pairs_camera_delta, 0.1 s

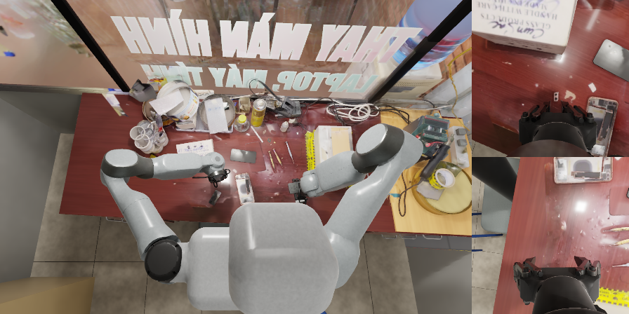R 287 184 1265, 0 30 96, -17 -94 29, 89. L -84 120 1326, 0 30 96, 94 -33 10, 25. Camera 1342, 0 -29 -96

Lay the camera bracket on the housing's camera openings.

R: grip=+1 | L: position x=-2 y=+1 z=+20 rotation rx=+0.0 ry=-0.1 rz=+0.1 grip=-1
